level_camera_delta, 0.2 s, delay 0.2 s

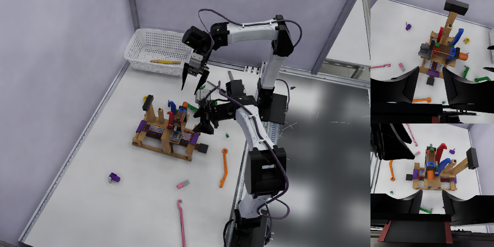R 12 834 750, -37 46 -81, -93 -22 30, 50. L 34 851 599, -91 41 10, 7 -9 99, 59. Camera 1074, -1 82 57, 100 1 0

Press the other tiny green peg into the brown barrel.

R507514500504492547499 L496510465534481472501
